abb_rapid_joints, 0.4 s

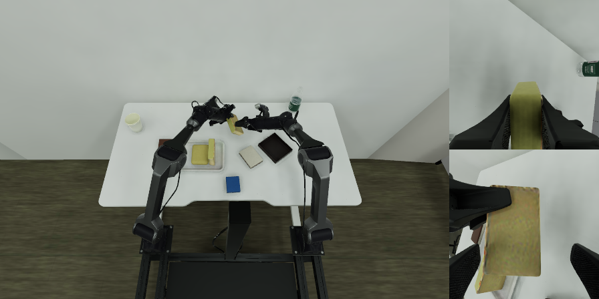R joints 10 132 -97 67 51 -42, 502 -58 114, 28 78 -57, 31 -63 -71, 99. L joints -23 136 -119 -25 38 -31, 552 13 118, 47 -51 -72, 21 -73 65, 25. Camera -161 32 1033, 50 0 -87, 1 -100 1
T_ROB_R: MoveAbsJ [9.8,131.6,-96.6,67.3,50.7,-42.5], vmax, fine, tool0;
T_ROB_R: g_MoveTo 98.9;
T_ROB_L: MoveAbsJ [-23.3,136.0,-119.2,-24.9,38.3,-31.2], vmax, fine, tool0;
T_ROB_L: g_MoveTo 25.2;

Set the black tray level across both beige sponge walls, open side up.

T_ROB_R: MoveAbsJ [3.9,125.6,-91.5,57.1,52.9,-47.3], vmax, fine, tool0;
T_ROB_R: g_MoveTo 99.4;
T_ROB_L: MoveAbsJ [-19.5,126.5,-113.9,-17.7,50.3,-28.1], vmax, fine, tool0;
T_ROB_L: g_MoveTo 0.0;
